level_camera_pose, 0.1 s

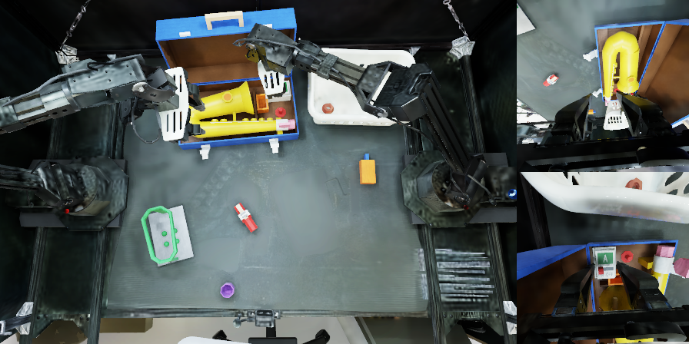R 36 807 425, 25 97 0, 9 -2 -100, 42. L -144 673 272, 26 96 5, -6 -3 100, 47. Camera 860, -2 98 22, 100 2 0
R509702356525597500509498400042 L464668318526596505494497600047

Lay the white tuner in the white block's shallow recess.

R507700358525597500509498400042
